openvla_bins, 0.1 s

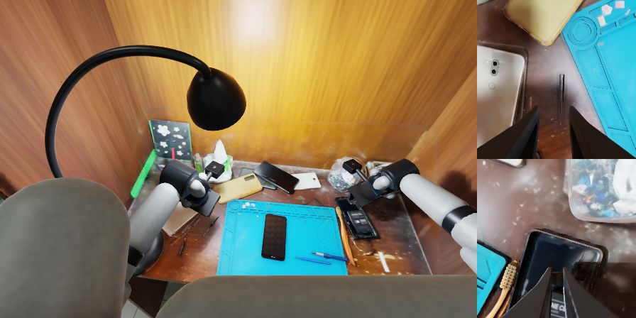R 381 136 797, -14 43 89, 91 -29 29, 10. L -91 140 706, 17 43 88, 86 37 -35, 26. Base. Camera 705, 0 -70 -72

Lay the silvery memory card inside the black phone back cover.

127 126 130 130 127 128 21 128 128 128 128 128 128 75 128 128 128
